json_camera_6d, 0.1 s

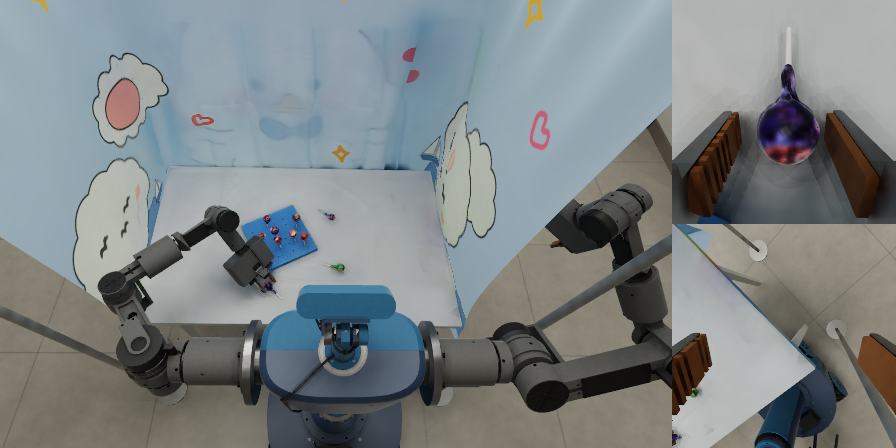R 504 22 979, -3 22 98, 70 70 -14, 68. L -219 192 1283, 41 74 53, -61 66 -44, 39. Camera 1229, 2 -50 -86
{"right": {"position": [0.504, 0.022, 0.979], "rotation": [0.710, -0.683, 0.173, 0.704, 0.697, -0.138], "gripper": 0.068}, "left": {"position": [-0.219, 0.192, 1.283], "rotation": [0.676, 0.146, -0.723, -0.611, 0.659, -0.438], "gripper": 0.039}}

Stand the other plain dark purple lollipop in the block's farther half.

{"right": {"position": [0.504, 0.022, 0.979], "rotation": [0.710, -0.683, 0.173, 0.704, 0.697, -0.137], "gripper": 0.068}, "left": {"position": [-0.219, 0.193, 1.282], "rotation": [0.588, 0.053, -0.807, -0.628, 0.658, -0.415], "gripper": 0.039}}
